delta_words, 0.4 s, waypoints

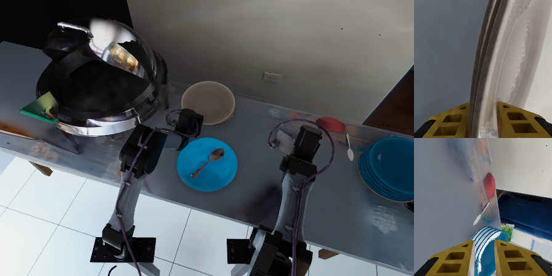R 349 714 457, 47 58 66, 33 -81 48, 14. L -17 908 720, 36 48 80, 19 -88 44, 17. Camera 941, 2 83 56, 100 -2 0

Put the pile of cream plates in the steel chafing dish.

R close 1 L left 6 up 44 near 20 tipaway 7 cw 1 tipright 3 close 17
